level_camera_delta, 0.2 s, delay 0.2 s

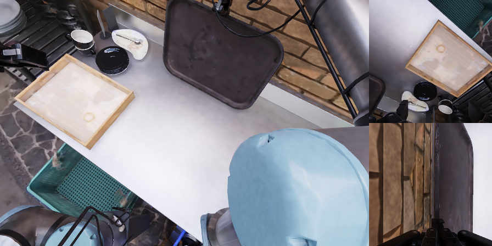R 145 406 572, 17 95 27, -51 32 -80, 3. L -337 340 282, -5 88 48, -100 -1 -8, 88. Camera 762, 3 91 41, 100 -3 0

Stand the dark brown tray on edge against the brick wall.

R524489543510500494497
